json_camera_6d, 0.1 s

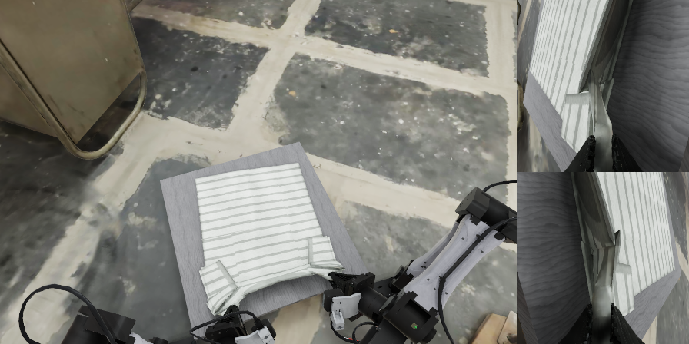R 183 256 803, -57 -27 77, 5 -95 -30, 11. L -58 323 766, 4 -44 89, 38 84 40, 12. Camera 939, 0 -55 -83
{"right": {"position": [0.183, 0.256, 0.803], "rotation": [-0.818, 0.136, -0.560, 0.047, -0.953, -0.300], "gripper": 0.011}, "left": {"position": [-0.058, 0.323, 0.766], "rotation": [0.924, -0.324, -0.205, 0.381, 0.835, 0.397], "gripper": 0.012}}

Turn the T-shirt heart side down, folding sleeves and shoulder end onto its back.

{"right": {"position": [0.183, 0.256, 0.805], "rotation": [-0.819, 0.143, -0.555, 0.043, -0.950, -0.309], "gripper": 0.000}, "left": {"position": [-0.056, 0.322, 0.765], "rotation": [0.922, -0.324, -0.213, 0.385, 0.832, 0.399], "gripper": 0.000}}
